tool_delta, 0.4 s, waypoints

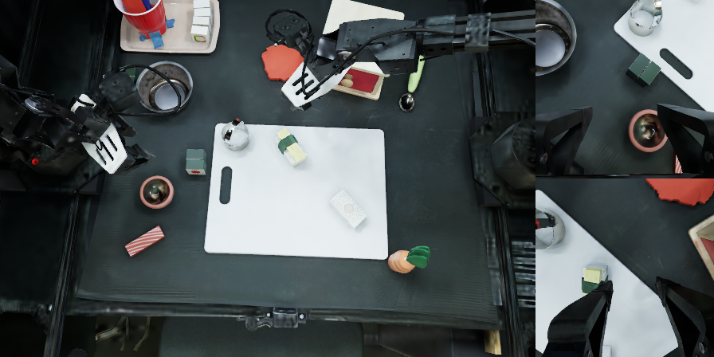R 65 744 380, -23 97 11, 74 10 67, 42. L -237 719 272, 45 88 17, 59 -15 -79, 62. Camera 845, -1 96 28, 100 1 0

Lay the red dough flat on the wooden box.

R598511539477478497499 L425554500514475516500
